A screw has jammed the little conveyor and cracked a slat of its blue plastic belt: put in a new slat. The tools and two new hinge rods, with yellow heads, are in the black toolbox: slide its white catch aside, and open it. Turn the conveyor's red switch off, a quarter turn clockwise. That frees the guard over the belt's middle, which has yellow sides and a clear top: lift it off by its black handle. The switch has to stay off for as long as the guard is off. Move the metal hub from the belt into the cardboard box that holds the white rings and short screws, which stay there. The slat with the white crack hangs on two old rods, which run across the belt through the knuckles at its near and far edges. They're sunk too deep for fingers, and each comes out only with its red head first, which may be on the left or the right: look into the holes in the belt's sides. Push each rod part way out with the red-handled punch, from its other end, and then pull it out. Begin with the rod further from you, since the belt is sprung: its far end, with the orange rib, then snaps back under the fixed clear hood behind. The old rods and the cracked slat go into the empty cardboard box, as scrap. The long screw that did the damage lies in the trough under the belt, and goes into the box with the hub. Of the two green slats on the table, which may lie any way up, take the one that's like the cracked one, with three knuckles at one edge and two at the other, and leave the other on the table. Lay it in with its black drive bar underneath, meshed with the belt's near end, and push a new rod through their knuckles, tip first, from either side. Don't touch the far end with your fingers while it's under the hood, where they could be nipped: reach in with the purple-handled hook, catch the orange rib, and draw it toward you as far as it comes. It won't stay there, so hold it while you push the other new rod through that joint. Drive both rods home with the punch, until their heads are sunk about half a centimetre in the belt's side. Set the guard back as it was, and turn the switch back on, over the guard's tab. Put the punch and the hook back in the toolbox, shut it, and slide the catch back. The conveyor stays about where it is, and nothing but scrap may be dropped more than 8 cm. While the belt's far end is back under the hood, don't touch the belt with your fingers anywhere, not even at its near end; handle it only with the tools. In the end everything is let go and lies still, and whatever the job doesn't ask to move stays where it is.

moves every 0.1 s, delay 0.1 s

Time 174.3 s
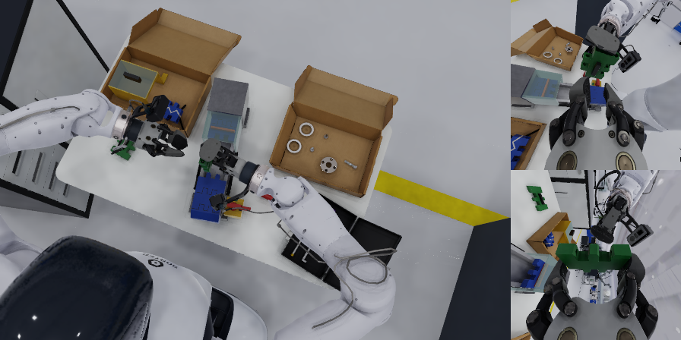C575 R471758331411509545490401500094e561713243 L460756330592526470481462409025e346699307

R506514505496499474490 L491508507473497495506
R504515504496499474490 L491510506473497496500
R503516503495499474490 L492506506473496494500
R503516502495498474490 L492503507473495492500
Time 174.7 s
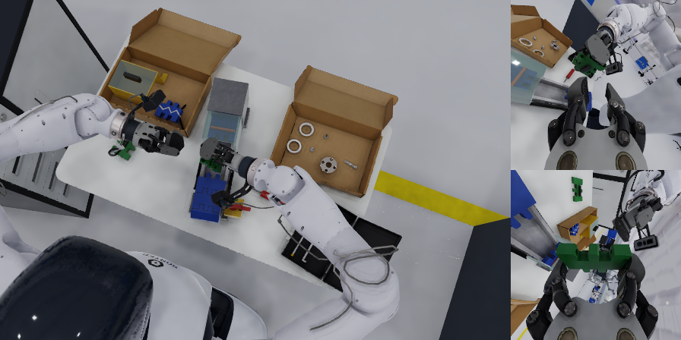C575 R474766333421544543454411508094e559703246 L457757331594507466480431430031e346711308

R505519504496498474490e485482516 L491505506473496493500
R505523505495499473490e481486519 L491505506473497494500
R504524506495500474490 L492506506474497495506
R502523506496499474490 L492507505474497495506
